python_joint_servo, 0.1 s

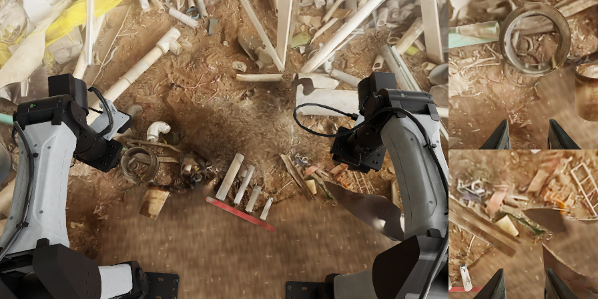R joints -3 96 85 -80 0 19, 296 -243 148, -2 1 -100, -36 -93 0, 30. L joints 15 88 78 -76 1 36, 272 300 155, 8 0 -100, -36 -93 -3, 31. Camera 49 17 801, 38 3 -93, 6 -100 -1
right.servo_j([-0.048, 1.675, 1.492, -1.402, -0.006, 0.329])
right.gripper.move(0.030)
left.servo_j([0.264, 1.535, 1.370, -1.329, 0.022, 0.628])
left.gripper.move(0.031)

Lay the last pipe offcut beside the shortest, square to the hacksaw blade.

left.servo_j([0.299, 1.565, 1.408, -1.356, 0.058, 0.677])
left.gripper.move(0.032)
